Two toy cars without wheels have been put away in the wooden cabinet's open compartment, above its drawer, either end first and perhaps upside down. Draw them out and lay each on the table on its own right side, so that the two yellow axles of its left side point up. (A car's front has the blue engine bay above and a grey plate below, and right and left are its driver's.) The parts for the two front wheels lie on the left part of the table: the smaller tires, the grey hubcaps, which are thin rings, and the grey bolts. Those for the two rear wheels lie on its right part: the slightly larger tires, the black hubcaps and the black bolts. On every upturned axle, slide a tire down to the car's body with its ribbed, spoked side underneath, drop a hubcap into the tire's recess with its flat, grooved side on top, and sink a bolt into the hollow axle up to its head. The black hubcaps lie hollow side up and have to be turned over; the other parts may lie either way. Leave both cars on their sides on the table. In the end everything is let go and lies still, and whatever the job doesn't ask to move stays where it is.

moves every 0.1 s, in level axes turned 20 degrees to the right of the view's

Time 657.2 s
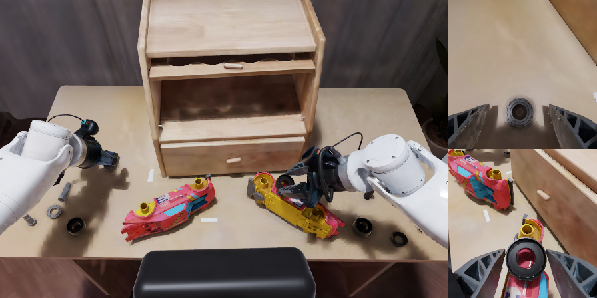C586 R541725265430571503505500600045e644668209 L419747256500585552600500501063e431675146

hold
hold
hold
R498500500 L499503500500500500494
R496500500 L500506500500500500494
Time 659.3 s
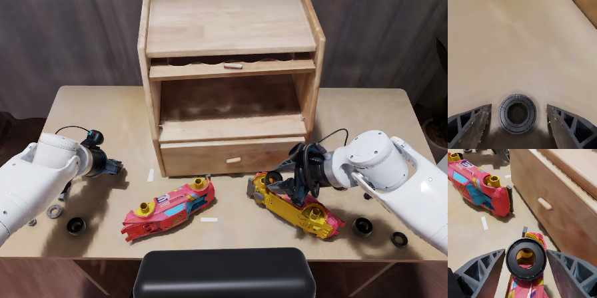C586 R534725266430571503504500600045e639674212 L419758257500585552600500501058e432676149

R495501501 L498501499
R494502502
R495502502
R496501502
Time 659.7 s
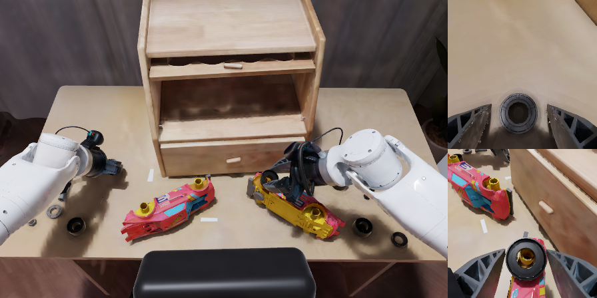C586 R531726266430571503504500600045e637675213 L419758257500585552600500501058e432676150

R495501503
R495502502
R498503501
R500504501
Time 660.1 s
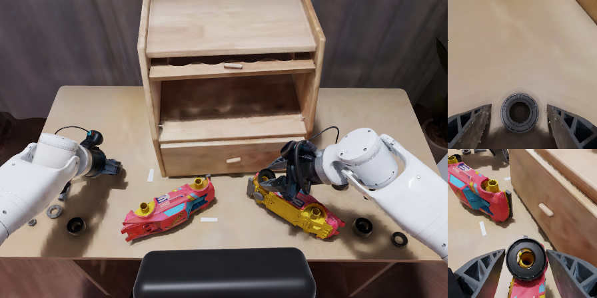C586 R529726266430571503505500600045e636676214 L419758256499585552600500501058e432676150

R500505501
R500505501
R500504501
R500504501
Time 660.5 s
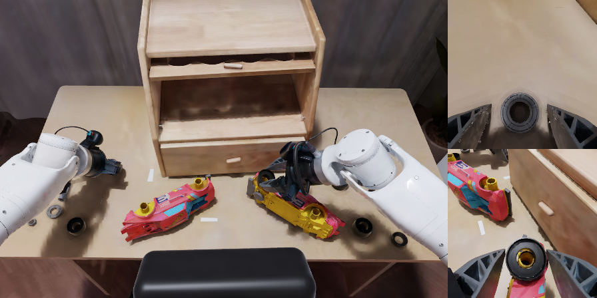C586 R529727266430571503505500600045e636677214 L419758256499585552600500501058e431676150

R499503500
R499503500
R498502500 Le498495501
R498502501500500498490 Le498495502
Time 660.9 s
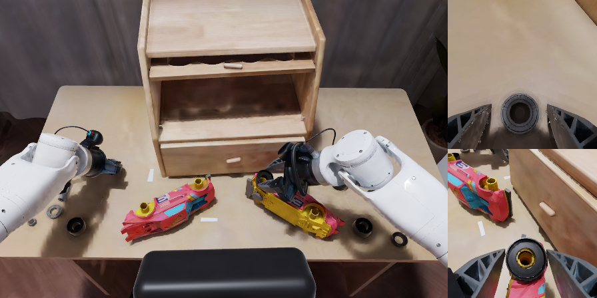C586 R528728266430572503505500600045e635678215 L419758257499585552600500501058e431675150

R499501501500500494490
R499500501499500491490
R498500500499499490490
R498500500500499490490
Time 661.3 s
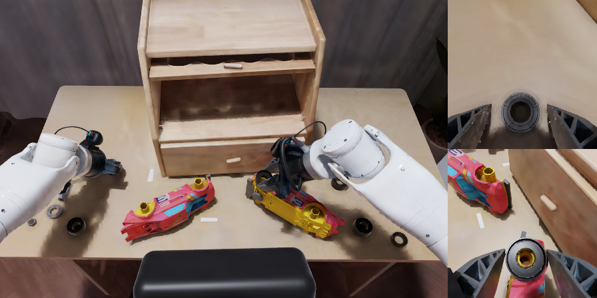C586 R528729266441580503504500600045e631678219 L419758256499585552600500501058e431675150

R499501501500500492490
R499502500499500493490
R501504500499500496490
R501505501
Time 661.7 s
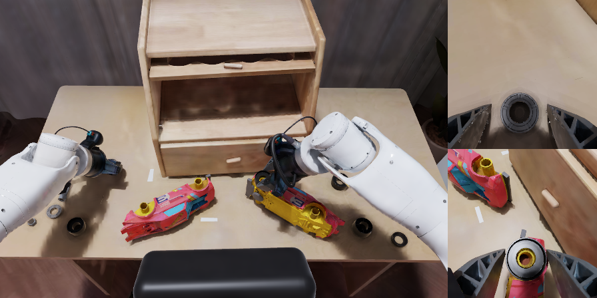C586 R528729266447585502504500600045e628677222 L419758256499585552600500501058e431674150

R501505501
R501503500e501496502
R501502500e501495502
R502501501
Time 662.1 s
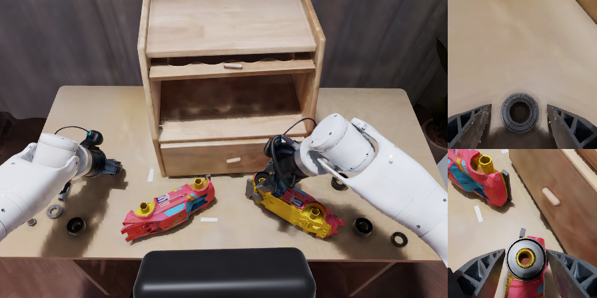C586 R528730266447585502504500600045e628676222 L419758256499585552600500501058e431674150

hold
hold
hold
R501500501500500500514 L500500500500500500460
R501500500500500500513 L500500500500500500460
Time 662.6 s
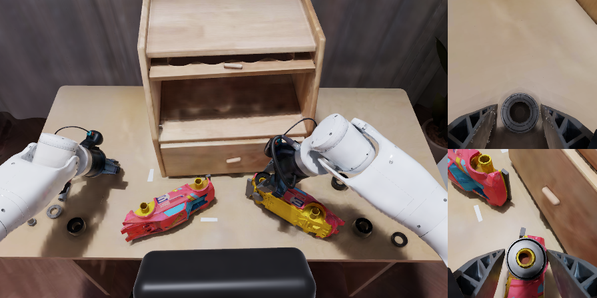C586 R528731267447585502504500600051e628676222 L419758256499585552600500501041e431674150

R500500500500500500511 L500500500500500500460
L500500500500500500465
L500500500500500500465
L500500500500500500465
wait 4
R500491500500500500508 L501491500
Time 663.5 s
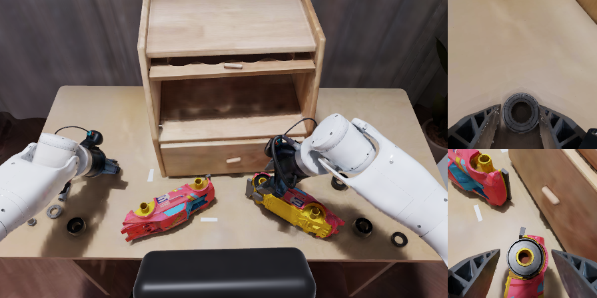C586 R528730267447585502504500600058e629675222 L419758256499586552600500501037e431674149

R500483500500500500508 L501482500
R510479507500503500505 L509469493502503500490
R520480513500506500500 L517461485503504499490
R533486521501510499500 L526458477504506499490
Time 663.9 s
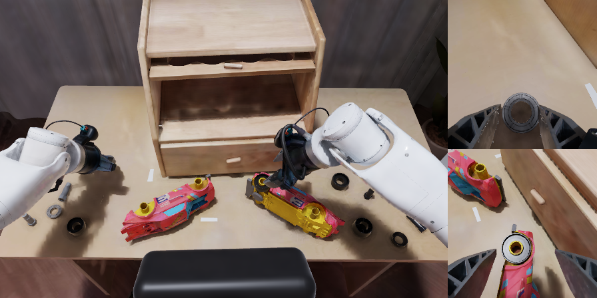C586 R533723270448585505510501599065e632672222 L423745252502584554600500498037e427668141

R540493525501512500500 L532457474504508499490
R546502528500513500500e522482486 L535457471504508499490
R548508530500514499500e520482487 L536457471505508499490
R549518529500515498500 L540464478505508499490
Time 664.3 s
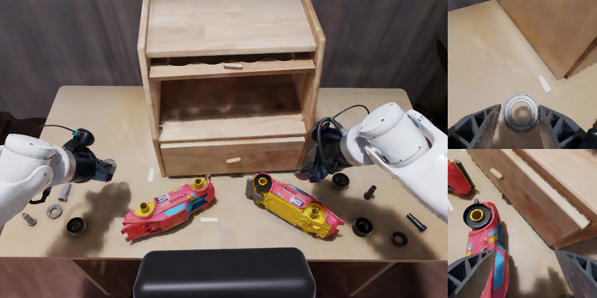C586 R551724281449585515529500596065e639667217 L436727240509580559599499487037e425657127

R545524526500515499500 L543470484504508499490
R544531525499515499500 L552482495504508498490
R543535525499515500500 L556490505505508499490
R538533521500513499500 L562497511504508498490
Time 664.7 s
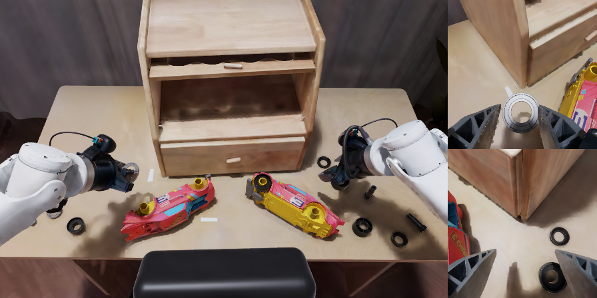C586 R567736292453585525548500588065e642667213 L456720240516576563597499477037e425655125

R534529518500511499500 L563499513504508498490
R523520513499508500500 L564500514504508498490
R517514509499506500500 L563500514505508498490
R507506505 L563500514505508498490
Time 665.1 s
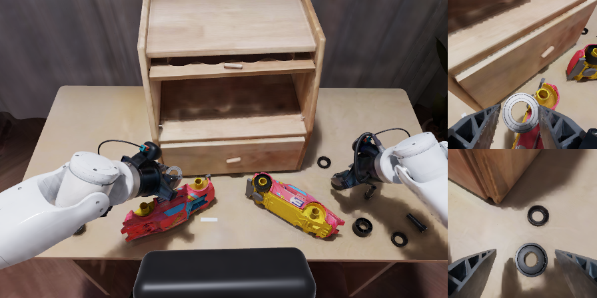C586 R576743297456585529556501583065e642668212 L481720246524571566594498467037e427667135

R503502501 L562500514504508499490
L562500514504508499490
L562500515504508498490
L558504514504507498490
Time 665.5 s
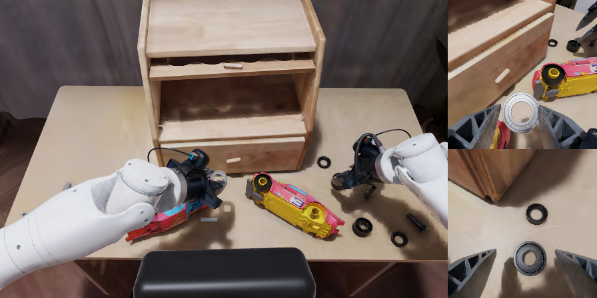C586 R576744297457585529557501582065e642669212 L507720252533566567590499456037e433679149

L553506513504507499490
L541512509503506499490
L529515508503505499490
Re501494502 L513518504501503500490
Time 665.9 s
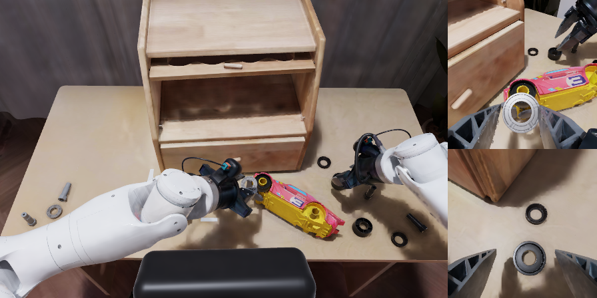C586 R576744297457585529557501582065e642668212 L522724256539563567586500449037e440685157

Re501494502 L504517501
L500510500
L501504499
hold
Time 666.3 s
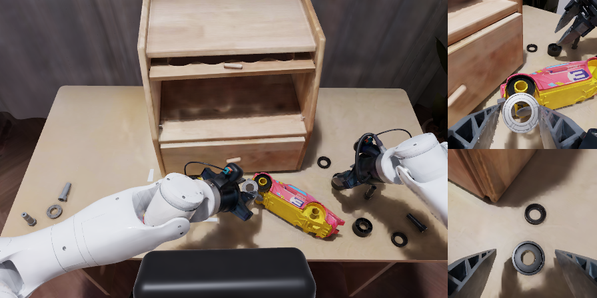C586 R577744297457585530557500582065e643667212 L522727256539563567586500449037e440686157

hold
hold
hold
hold
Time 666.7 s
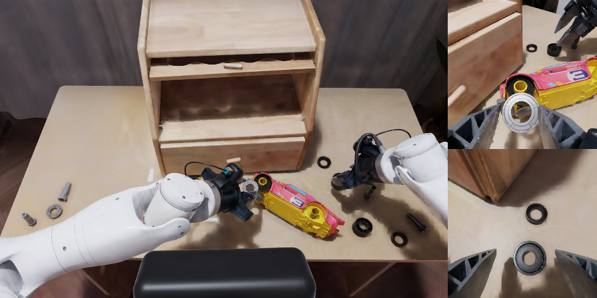C586 R576744297457585529557501582065e642667212 L523727256540563567586500449037e441686158

hold
R501506502 L504501508
R502511503 L508502516
R502518503 L510502520501500500490
R502519503 L509503519
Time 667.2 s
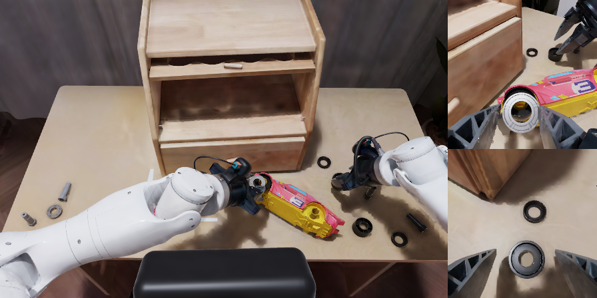C586 R577748298457585530557500582065e641669213 L526728262540562567586500449037e444688162

R501513501 L505502512
R501510501 L503501509
R500512501 L504502509
R501511499 L503502506
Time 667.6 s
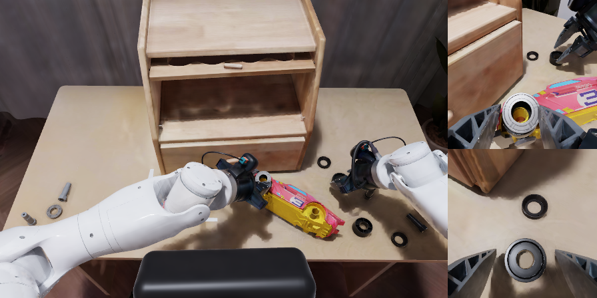C586 R577752299456585530557500582065e640671213 L528729266540562567586500449037e446688166

R501508499 L500503502
R501505499 L499503501
R500503499 L500504500e497496502
R500502499 L500504499e497496502
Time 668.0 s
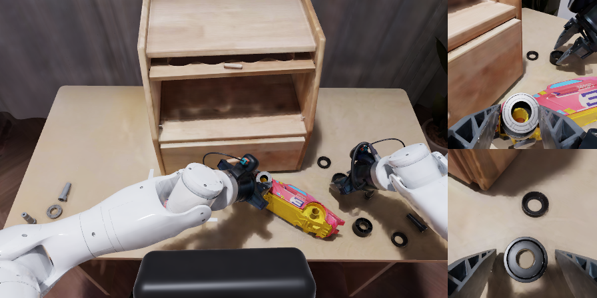C586 R577753299457585530557500582065e640672213 L528730266540562568586500449037e447688166

R500502499 L498503499
R500502499 L497502499
R500502499 L496502498
L496502497
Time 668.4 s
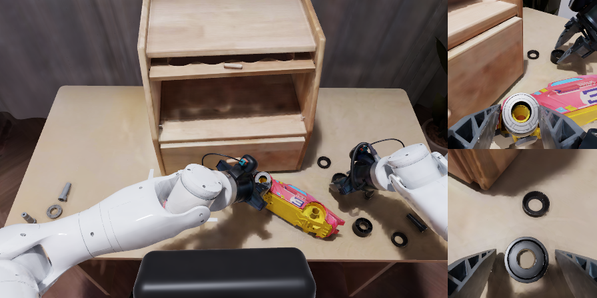C586 R577754298457585530557500582065e639672213 L528731266540562568586500449037e446687167

L497502497
L500501498494500503490
L500502499488500507490
L501500502487500508490
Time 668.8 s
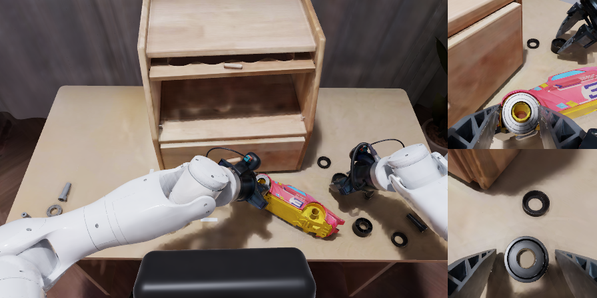C586 R577754298457585530557501582065e639672213 L527732265535572560586500449037e448687171

L500500502487500508490e509486528
L500501502488500507490e508482528
L499501503489501507490
L500501502494500504490
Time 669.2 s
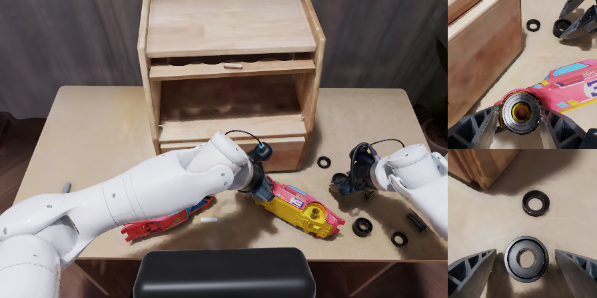C586 R577754298457585530557501582065e639672213 L528732265528584547586500448037e452682181

L499501503
L499501501e495487506
Le494487506
L497502499
